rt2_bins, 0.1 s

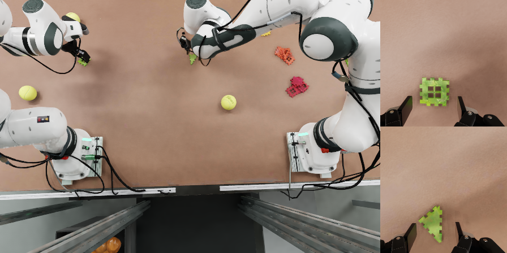R 416 -11 30, 0 0 -100, -52 -85 0, 61. L 415 527 34, 1 -1 -100, -50 -86 1, 69. Camera -168 23 1052, 22 -1 -97, -3 -100 0

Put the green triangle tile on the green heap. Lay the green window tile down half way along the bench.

0 128 128 127 128 128 128 78 128 128 127 128 128 128 56
